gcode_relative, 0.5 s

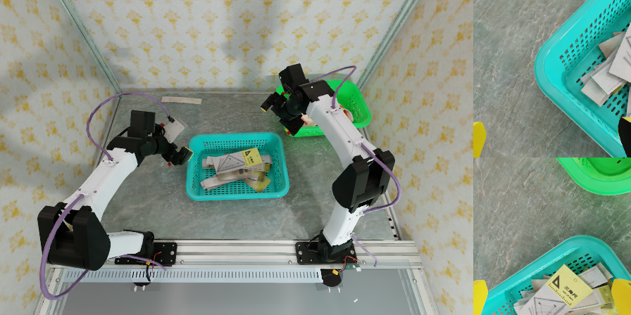R 413 -145 209, 40 19 -90, -53 -75 -40, 93. L 339 200 163, 53 -41 -74, -68 -73 -8, 93. Camera -112 3 855, 50 -1 -87, 0 -100 0

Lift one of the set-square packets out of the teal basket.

T1 G91 G1 X6.8 Y33.3 Z21.6 A5.4 B5.8 C-1.4 S93.0
T2 G91 G1 X-5.5 Y-58.4 Z3.2 A3.2 B4.3 C-10.4 S93.0
